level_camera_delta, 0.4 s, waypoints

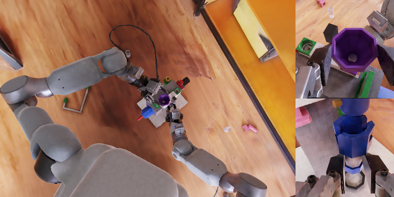R 123 1339 265, -14 49 86, 99 0 15, 21. L 72 1075 226, 68 63 -37, -47 -1 -88, 50. Camera 1427, 0 98 21, 100 0 0

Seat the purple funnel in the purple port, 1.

R500500500500500500479 L500502501500500500458
